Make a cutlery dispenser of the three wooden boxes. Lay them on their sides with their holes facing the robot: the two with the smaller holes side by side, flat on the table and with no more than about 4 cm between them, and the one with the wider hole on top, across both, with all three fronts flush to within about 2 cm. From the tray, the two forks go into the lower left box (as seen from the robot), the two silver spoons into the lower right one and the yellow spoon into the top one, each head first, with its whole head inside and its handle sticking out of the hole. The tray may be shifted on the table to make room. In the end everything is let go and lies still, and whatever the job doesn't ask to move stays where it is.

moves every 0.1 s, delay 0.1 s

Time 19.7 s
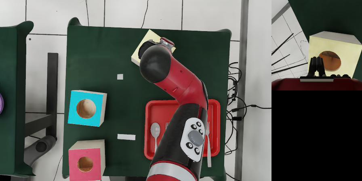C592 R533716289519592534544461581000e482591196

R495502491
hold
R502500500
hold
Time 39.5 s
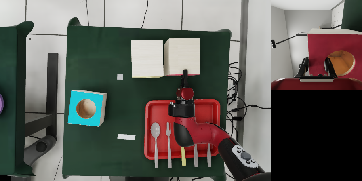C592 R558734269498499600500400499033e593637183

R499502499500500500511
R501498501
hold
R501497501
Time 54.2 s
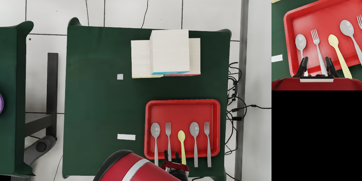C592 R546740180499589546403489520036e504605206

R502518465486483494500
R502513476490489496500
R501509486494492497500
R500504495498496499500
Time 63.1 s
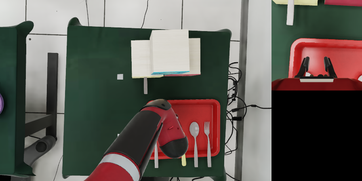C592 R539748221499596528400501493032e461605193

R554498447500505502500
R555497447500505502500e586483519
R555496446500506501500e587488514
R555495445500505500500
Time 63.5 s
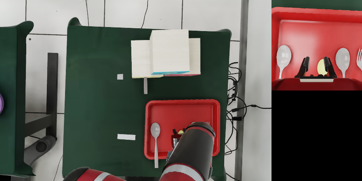C592 R558748202499596528400501493032e492597201

R554495445500505501500
R554496446500505501500
R553497446500505501500
R547499452500505500500
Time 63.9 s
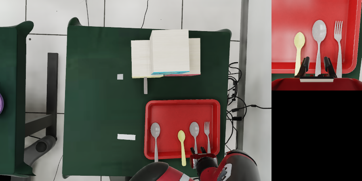C592 R577747182499596528400500494032e523595203

R540501458499504500500
R525503471499503501500
R517503481
R508501492
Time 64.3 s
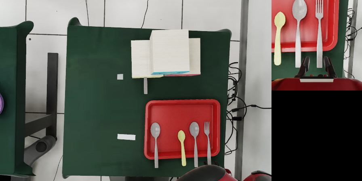C592 R590747168499596527400500498032e542596200

R504500497
hold
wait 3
R500503497
R500507495
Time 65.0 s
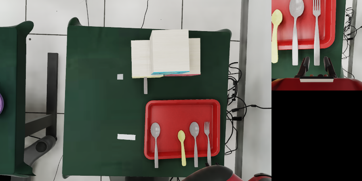C592 R592747167499596527400500498032e546597200

R500514496500500500500
R500519499
R500518502
R499514503
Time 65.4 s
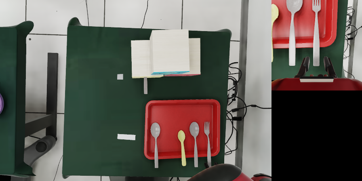C592 R592752166500596527400500497032e550600200

R499508502500499500468
R499503501501499500468
R500501501500500500482
R500500501500501500485
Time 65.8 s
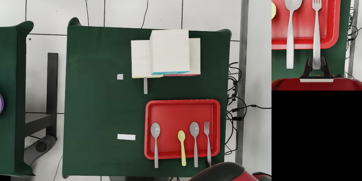C592 R592755166499596528400500497015e552602200

R499500501500499500485
R499500501500500500485
hold
hold
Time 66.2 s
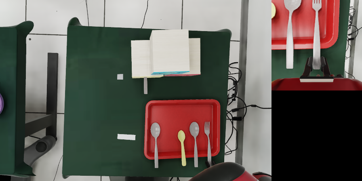C592 R592755166499596527400500497015e552602200

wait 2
R499494501
R499488500
R497481502
R496477502
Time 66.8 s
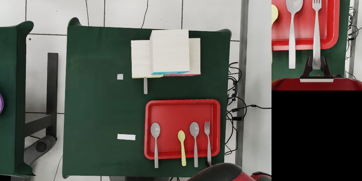C592 R591753167499596527400500498015e549600200

R488479508
R481483512
R468484520
R460483525
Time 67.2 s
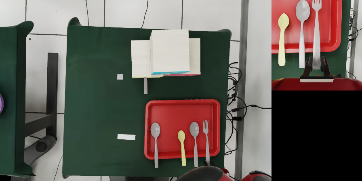C592 R585746170499596527400500498015e538595200

R449483533
R442484537
R437488541501497499490
R436491541501497499490
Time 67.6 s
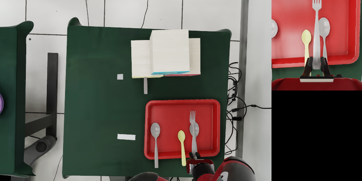C592 R567740182500596527400500500015e511589200

R434496540500497500490
R433498540500495500490
R433500541500494499490
R434501539500495499490
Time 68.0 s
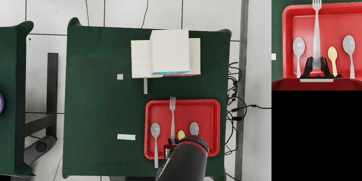C592 R544739197500596527400499502015e478588193

R442501534500494499490e422513467
R452500529500494499490
R470499521500496499490
R482499515500497499490
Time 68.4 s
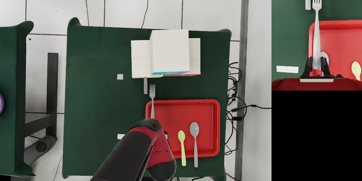C592 R524739210499596527400499499016e451592183

R494499507
R499499503
R502499500
R503499500
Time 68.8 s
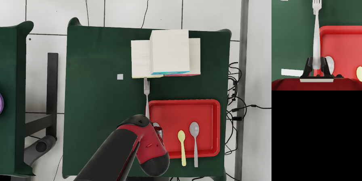C592 R520739213499596527400500498016e445594180

R503499500
R502499500
R502499500
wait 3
R500501506
R500502511
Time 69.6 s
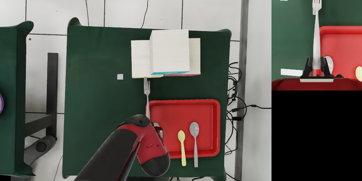C592 R521739213499596527400500498016e444595180

R499504523
R498505532
R497506538501498499490
R497507538
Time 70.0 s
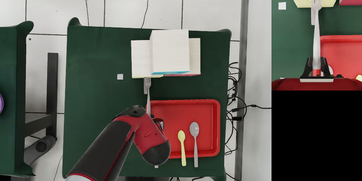C592 R521740223499596527400500499016e442601180

R497508537
R498508536
R499510532
R500512529
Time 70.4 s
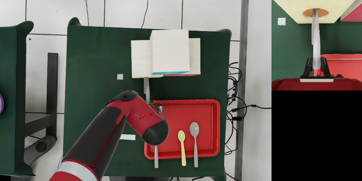C592 R521743239499596528400500498016e439611182

R501514524
R502514522
R503512516
R503510512
